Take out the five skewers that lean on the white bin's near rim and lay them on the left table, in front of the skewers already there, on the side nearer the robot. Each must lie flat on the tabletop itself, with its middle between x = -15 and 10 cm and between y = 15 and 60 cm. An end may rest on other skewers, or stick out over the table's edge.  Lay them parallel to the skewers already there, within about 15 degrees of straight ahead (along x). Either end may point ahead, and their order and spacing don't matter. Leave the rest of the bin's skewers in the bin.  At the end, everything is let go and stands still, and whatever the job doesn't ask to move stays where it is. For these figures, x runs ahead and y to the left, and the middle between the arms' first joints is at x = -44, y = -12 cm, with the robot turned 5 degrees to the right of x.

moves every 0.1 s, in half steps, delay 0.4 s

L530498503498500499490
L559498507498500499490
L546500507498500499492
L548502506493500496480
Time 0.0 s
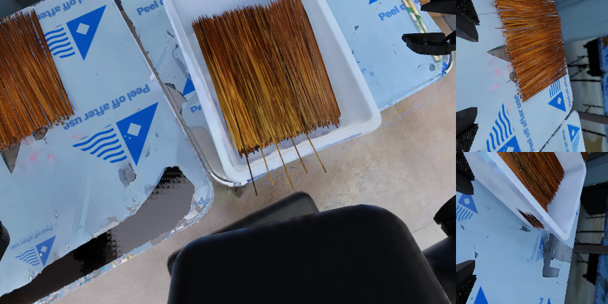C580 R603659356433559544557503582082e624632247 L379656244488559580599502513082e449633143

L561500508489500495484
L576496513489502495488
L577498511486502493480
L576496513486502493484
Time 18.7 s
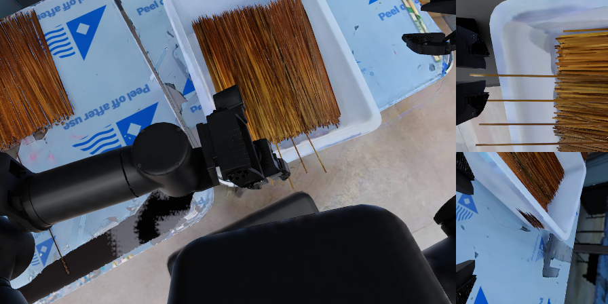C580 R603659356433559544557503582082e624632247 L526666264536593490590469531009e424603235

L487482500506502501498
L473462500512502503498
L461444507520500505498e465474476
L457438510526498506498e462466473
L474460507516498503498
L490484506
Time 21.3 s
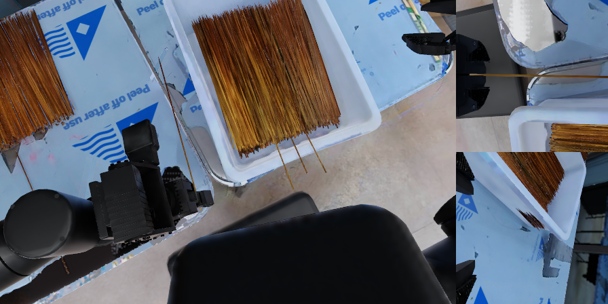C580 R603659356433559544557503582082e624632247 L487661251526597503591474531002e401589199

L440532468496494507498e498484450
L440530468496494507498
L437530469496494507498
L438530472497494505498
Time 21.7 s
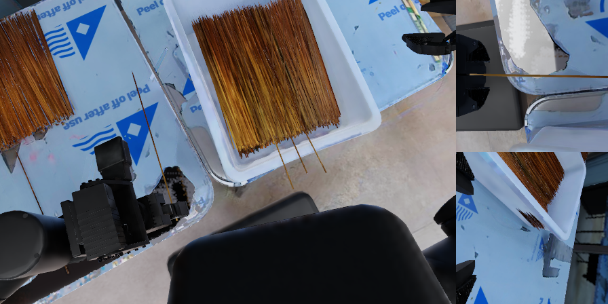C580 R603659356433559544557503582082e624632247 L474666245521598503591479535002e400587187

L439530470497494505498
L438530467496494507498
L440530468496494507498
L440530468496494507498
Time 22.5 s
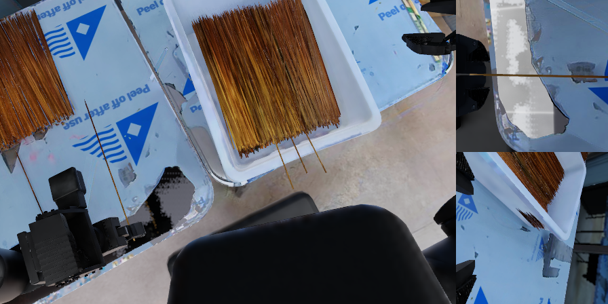C580 R603659356433559544557503582082e624632247 L449678233511599501590489542002e401584168

L441530466497496505498
L439530466497496505498
L457524474
L455524473496496503498
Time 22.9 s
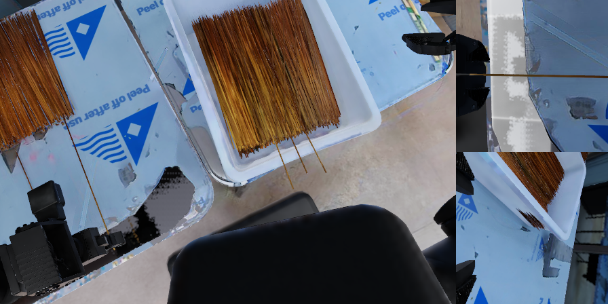C580 R603659356433559544557503582082e624632247 L436683228507600499589494546002e403582162

L449528473498496504498
L440530468497496505498
L458522473
L469526481
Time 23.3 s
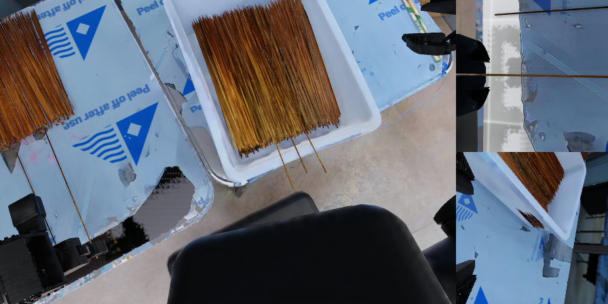C580 R603659356433559544557503582082e624632247 L425688222504600499588497548002e404582158

L475530483
L479530483
L485524486
L488520488
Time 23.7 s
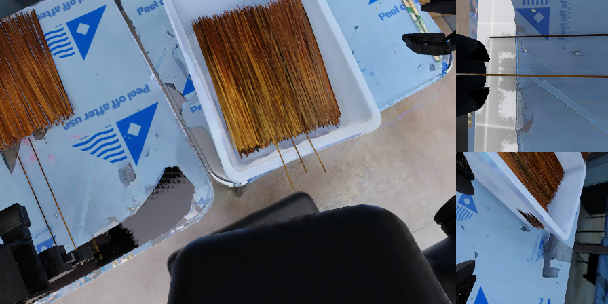C580 R603659356433559544557503582082e624632247 L415693218502600498587499550002e405581156

L491518491
L495514493
L495512493
L495512493
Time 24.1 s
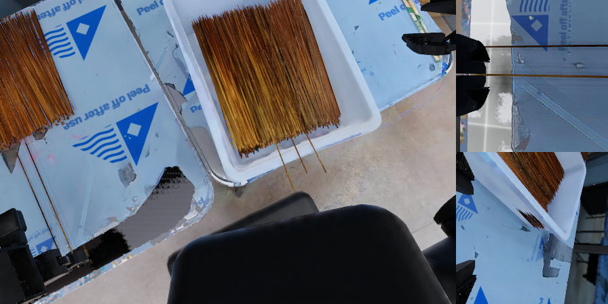C580 R603659356433559544557503582082e624632247 L411698216502600498587500550002e404582157

L495512493
L496510494
L498508495500500500514
L502508496500500500512
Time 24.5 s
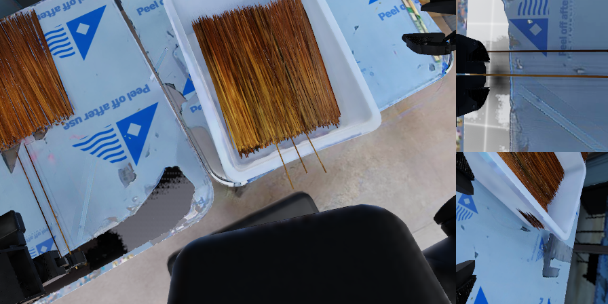C580 R603659356433559544557503582082e624632247 L409700215502600498587500550002e404582157

L502506496498500499510
L504504497
L504502497
L504502497
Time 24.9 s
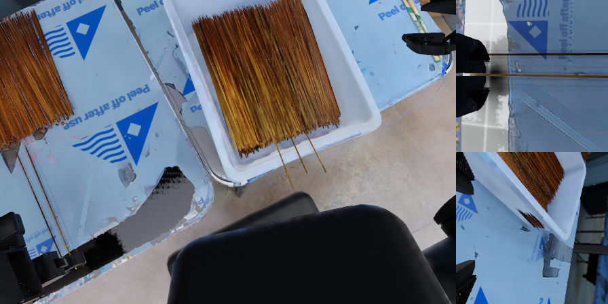C580 R603659356433559544557503582082e624632247 L408702214502600498587500550006e404583158

hold
hold
hold
hold
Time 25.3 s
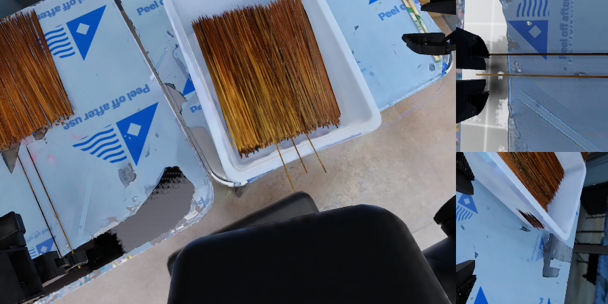C580 R603659356433559544557503582082e624632247 L408702214502600497587500550013e404583158

hold
L505476503500500500510
L513454506500500500510
L542434527503500499508
L570424539503502495500
L590424544503504490500
L588428543504504493500
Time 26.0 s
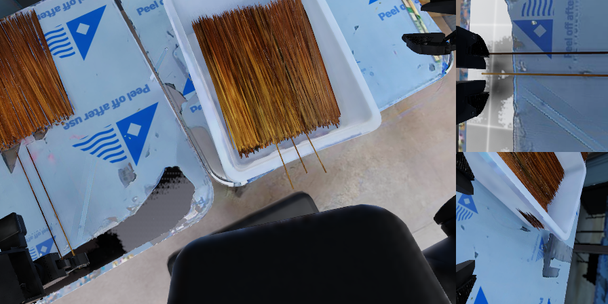C580 R603659356433559544557503582082e624632247 L409701213502600496587500550015e404582158

L592430543502506492500
L594430544503506490500
L592430545503506488500
L592430543502506487500
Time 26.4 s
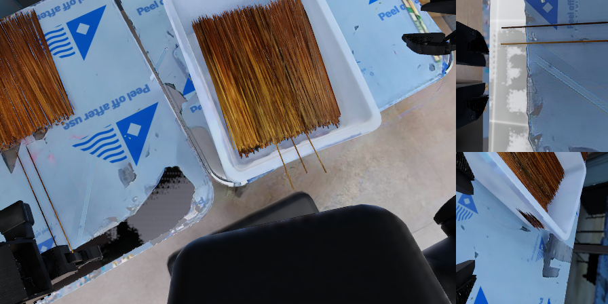C580 R603659356433559544557503582082e624632247 L424686219506600496587497549022e405581156

L592430543502508487500
L592430543502508487500
L577446538503506490500
L565460532504504493500
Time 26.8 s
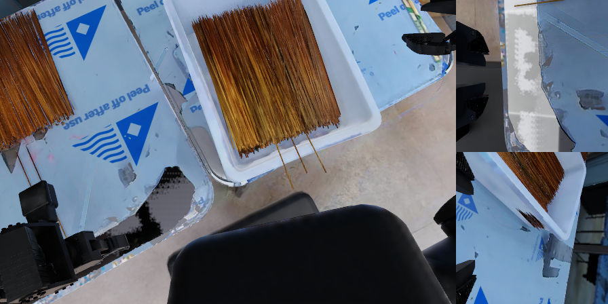C580 R603659356433559544557503582082e624632247 L442674226513599495588491546022e403581160

L560466527501504494500
L562472528501504494500e492488563
L564480529501504494500e494486566
L565484527501506494500
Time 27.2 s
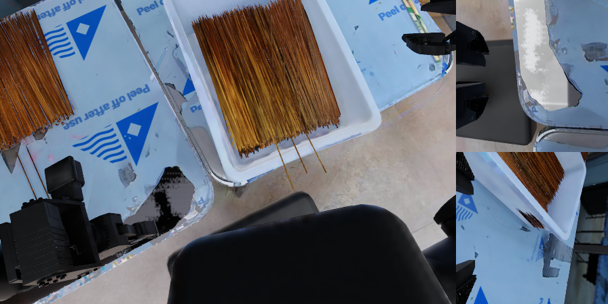C580 R603659356433559544557503582082e624632247 L460661233522597494589483543022e400581171

L567490526502506492500
L568496529502504492500
L568498529499504493500
L569500527499504493500
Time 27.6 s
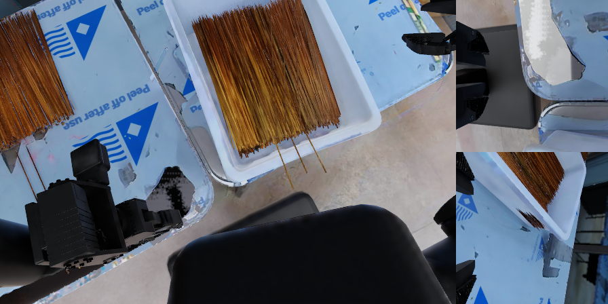C580 R603659356433559544557503582082e624632247 L474655239527596494589478541022e399580184

L570500530502502492500
L569500527502502492500
L569500527501504494500
L568500529501504494500
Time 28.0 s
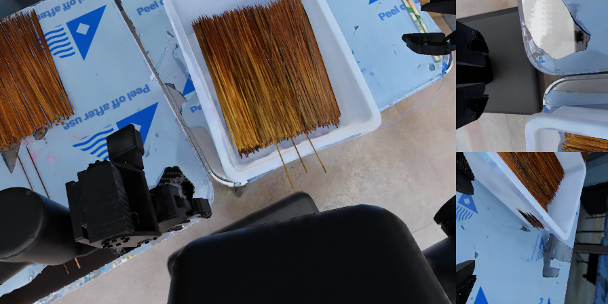C580 R603659356433559544557503582082e624632247 L488655245531595492589474538022e400581199

L570500530501502494500e534538563
L549500522e527542540
L552500521500502496500
L562500528
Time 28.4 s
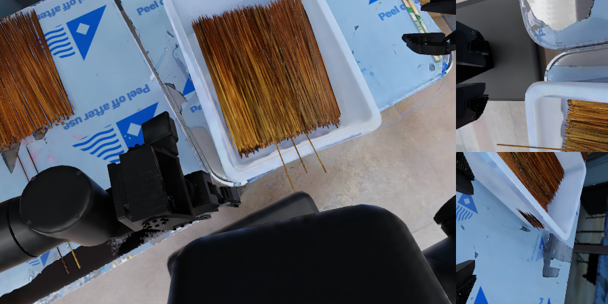C580 R603659356433559544557503582082e624632247 L502655250536593492588469536022e405584213

L568498529500502496500
L550498520e534544530
L541498520e532550520
L542500518
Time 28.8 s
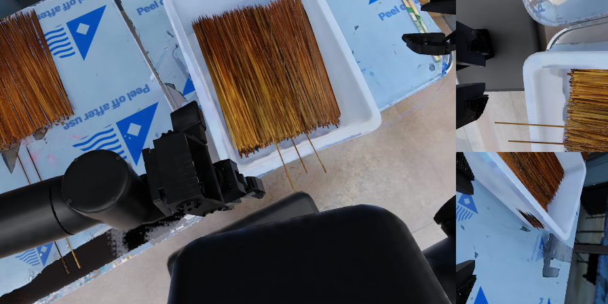C580 R603659356433559544557503582082e624632247 L513656254538592491588467535022e411590223

L539498517
L528498516
L522498513e521528508
L517498511e517532502
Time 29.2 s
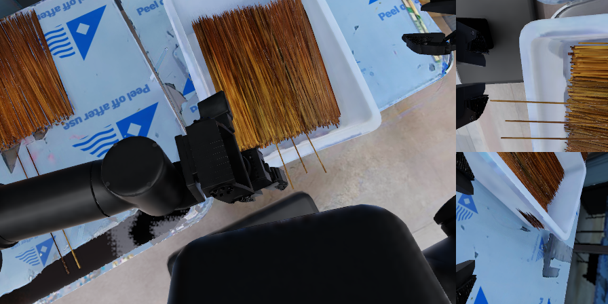C580 R603659356433559544557503582082e624632247 L524656258539591490588466534022e418597231

L518498509
L513498511
L511498510
L511498510
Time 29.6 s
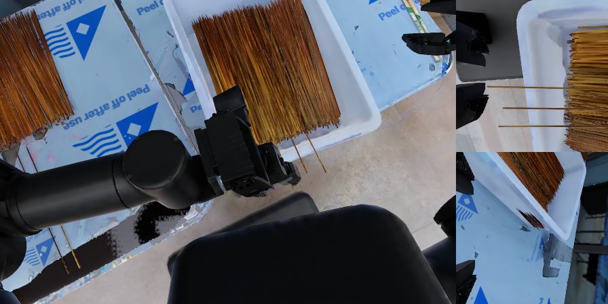C580 R603659356433559544557503582082e624632247 L529656260539592490588466534022e423600235

L511500510e511516501
L507500508e508516497
L505498504
L502496505
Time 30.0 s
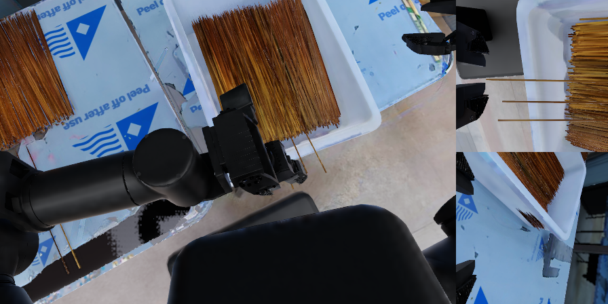C580 R603659356433559544557503582082e624632247 L532656261540591490587466534022e426602236

L500498504
L500498504
L500498504
hold
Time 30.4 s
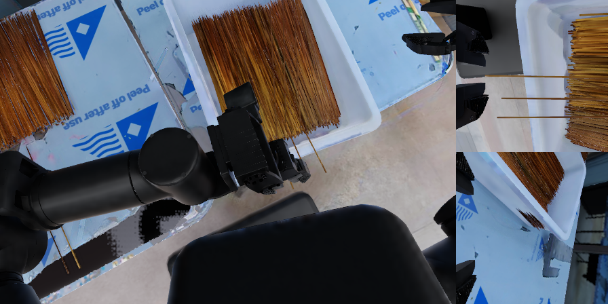C580 R603659356433559544557503582082e624632247 L533656262539591490587466534022e427605237

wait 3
L507522504
L515544505
L516550499
L514540498
L508522497498502499477
L504508495499502497477
L502502496501500498484
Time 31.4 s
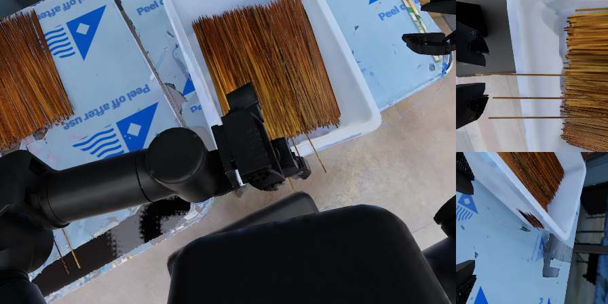C580 R603659356433559544557503582082e624632247 L535661264540591492587465535022e429606237

hold
hold
hold
L485482499505500503498
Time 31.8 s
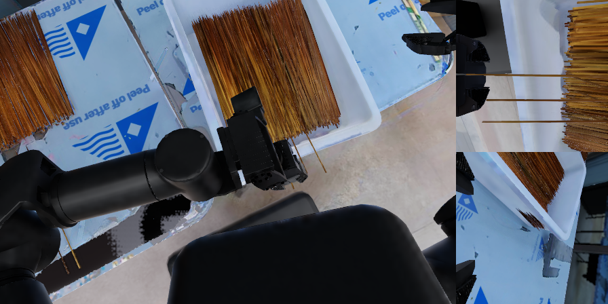C580 R603659356433559544557503582082e624632247 L536664264540591491587465534002e430608237

L469462500513500504498
L459444507522500506498
L456438507527500509498
L473462505518500504498
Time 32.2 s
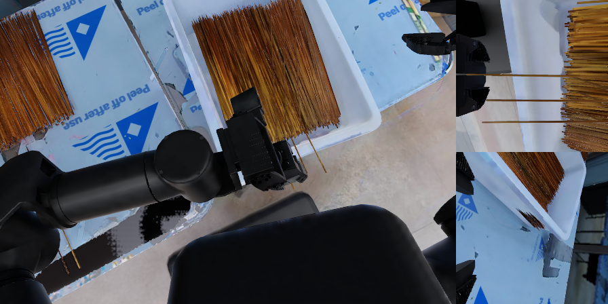C580 R603659356433559544557503582082e624632247 L536664263540591492587465534002e429607237

L492486503506500501498
L498498504
hold
hold
